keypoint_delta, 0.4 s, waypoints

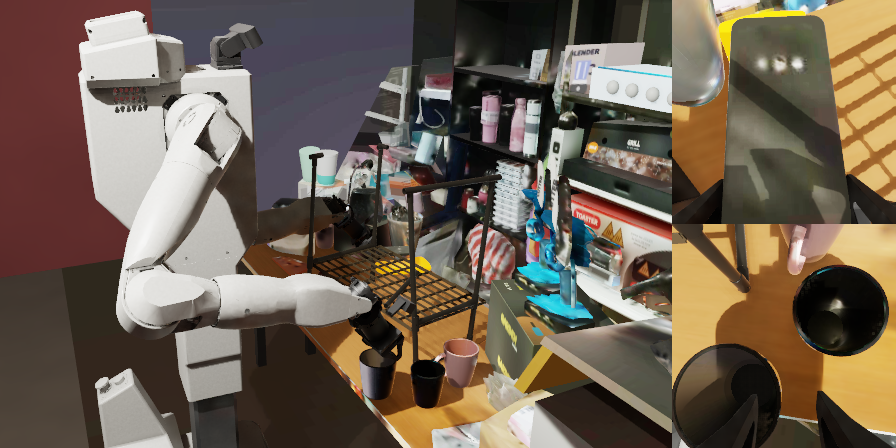R 131 805 1329, 42 83 35, 55 8 -83, 37. L 136 862 2093, 68 74 2, 4 -2 -100, 71. Camera 946, 0 34 94, 100 0 0

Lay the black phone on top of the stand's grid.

R456467470514472536544470503 L390452491494502514504501472
